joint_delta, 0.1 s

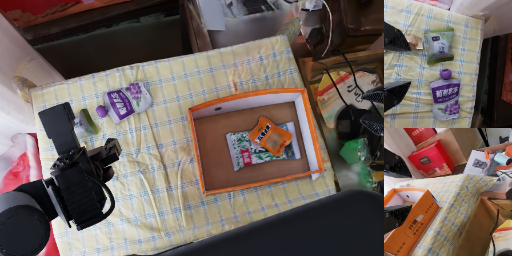R joints 68 -67 -23 -103 -160 33 0, 260 -338 145, 55 59 -59, -74 0 -68, 45. L joints 4 47 -33 -122 91 32 65, 315 185 78, 40 -2 -92, 12 -99 7, 50. Camera 154 28 935, 18 -4 -98, -23 -97 0

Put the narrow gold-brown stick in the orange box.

R500500500500500500500499 L541530508509449470471498
